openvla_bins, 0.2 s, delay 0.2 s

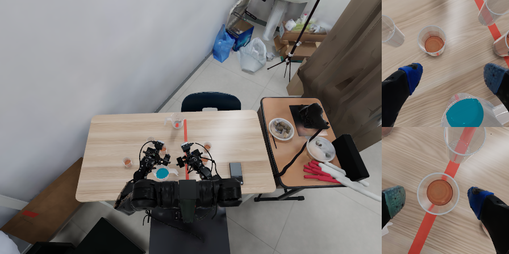R -29 178 1277, -27 -5 96, 89 -38 23, 70. L -167 154 1222, 24 -13 96, 92 35 -18, 70. Camera 1276, 2 -50 -87

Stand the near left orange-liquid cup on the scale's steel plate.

130 136 140 128 129 128 190 128 128 128 128 128 128 192
